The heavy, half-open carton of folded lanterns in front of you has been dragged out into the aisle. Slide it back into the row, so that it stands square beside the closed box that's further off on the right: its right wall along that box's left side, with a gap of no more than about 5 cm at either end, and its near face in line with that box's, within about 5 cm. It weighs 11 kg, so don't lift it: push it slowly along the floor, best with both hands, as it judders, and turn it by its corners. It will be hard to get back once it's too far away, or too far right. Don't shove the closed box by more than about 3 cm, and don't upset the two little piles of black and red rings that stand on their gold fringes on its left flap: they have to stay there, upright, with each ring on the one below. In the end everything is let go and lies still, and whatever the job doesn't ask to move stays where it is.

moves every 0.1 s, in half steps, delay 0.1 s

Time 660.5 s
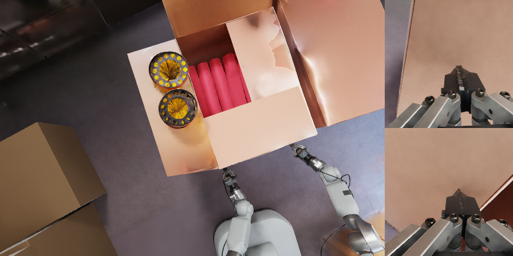C586 R652844260445549567562470573000e691746142 L549846224467543584576460551000e544758096

R501506494 L499504496
hold
hold
hold
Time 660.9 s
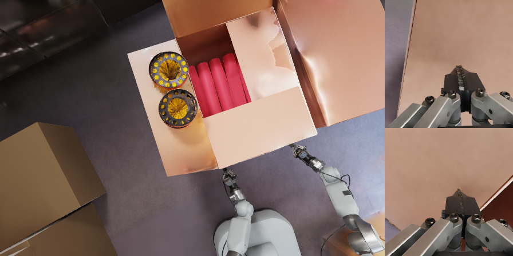C586 R652845259445550567561470573000e691746142 L549846223467544584576460551000e544758096

hold
R495504505 L486500503
R490508511 L473502508
R492496516500510500500 L479494515499500502500
R500486518498520500500 L496484519497500503500
R497478515500512502500 L512476524
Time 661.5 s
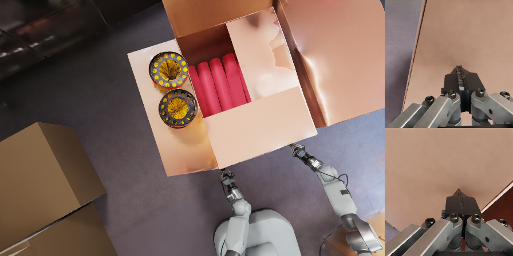C586 R651846261449551569565470570000e690747143 L545846224466544583576461552000e543758097

R496474517 L514472525
R505458538507502502500 L514474523504502499500
R507440554514506505500 L518464531510504500500
R506442552514506505500 L518466531510504500500
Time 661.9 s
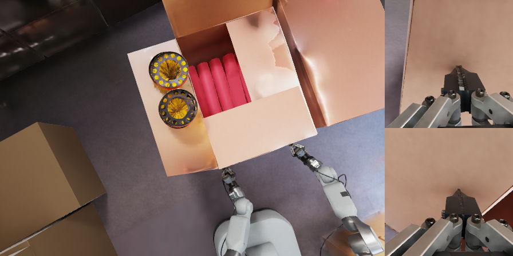C586 R650844261450551570566471569000e692747140 L546844226466545583576462552000e542757098

R508420570518508508500 L524454541512504497500
R509398590523510509500 L531440552514506497500
R511400590523508509500 L533440552514504497500
R514402591521508509500 L535442553514504499500
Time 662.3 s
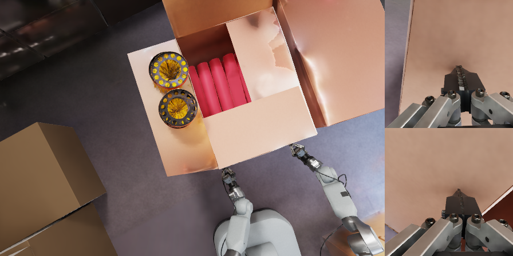C586 R650844261450551570566471569000e692747140 L546844226466545582576461553000e542757098

R514404591521510509500 L535442553514506499500
R500500500500500500500 L500500500500500500500
R500500500500500500500
R500488510 L503494505
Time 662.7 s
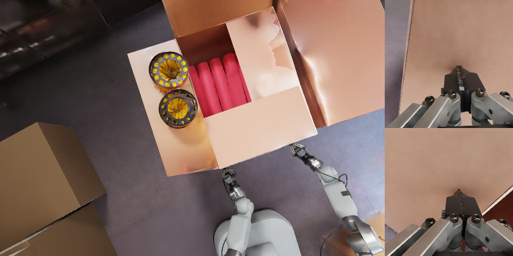C586 R651843262449551570566471569000e691747141 L547844226465545582575461553000e543757098

R500490510 L503494505
R500490510 L503494505
R503496503 L504500499
R506502499 L506506492
R507506494 L505510488
R506510492 L505514485
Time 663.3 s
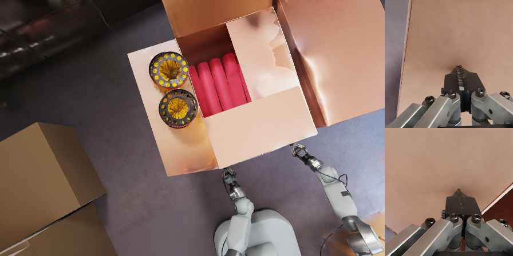C586 R651844261449550570566470569000e691747140 L548844226466544583576460552000e543757098

R504510493 L500518484
R506510490 L500518484
R506510490 L502518483
R504508493 L501514485
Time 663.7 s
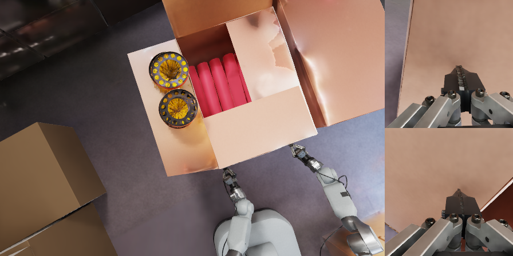C586 R652846259449550570566470569000e691748140 L548846224466544583576460552000e544758097

R501504498 L500510490
L498508492
L498508492
L498508492
L499506494
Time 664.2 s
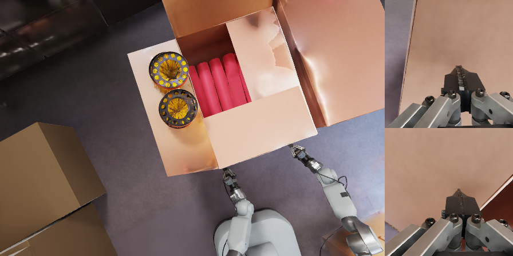C586 R652846259449550570566470569000e691748140 L548847223466544583576461552000e545758097

L499504496
hold
hold
hold
